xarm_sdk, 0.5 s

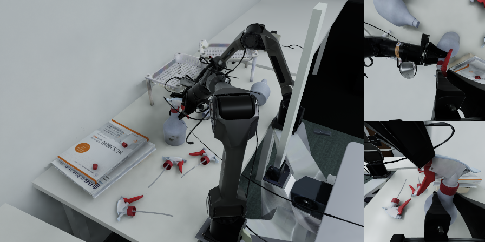R 344 -5 120, 6 96 -28, 100 -6 2, 35. L 294 4 199, 61 -33 -72, -2 90 -43, 15. Camera -174 795 834, 41 -67 -62, -85 -52 0
right.set_servo_cartesian([344.2, -4.8, 119.9, 176.3, -73.6, 90.0])
right.set_gripper_position(304)
left.set_servo_cartesian([294.1, 3.6, 199.3, -149.2, 33.3, -160.6])
left.set_gripper_position(132)

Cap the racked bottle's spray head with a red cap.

right.set_servo_cartesian([342.6, -3.9, 118.0, 178.0, -73.2, 88.5])
right.set_gripper_position(171)
left.set_servo_cartesian([296.0, 3.0, 200.4, -148.8, 35.5, -160.9])
left.set_gripper_position(66)
